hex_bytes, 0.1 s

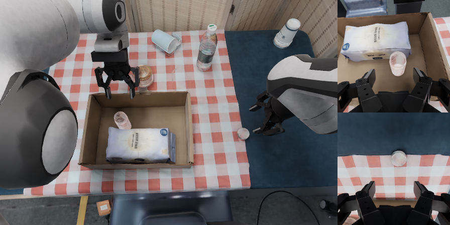R 280 660 265, -34 94 2, 1 3 -100, 66. L -164 631 342, 1 78 -62, -100 2 1, 66. Camera 792, -1 92 40, 100 1 0

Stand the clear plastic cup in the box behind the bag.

80080080080080080039080780180280080080039C
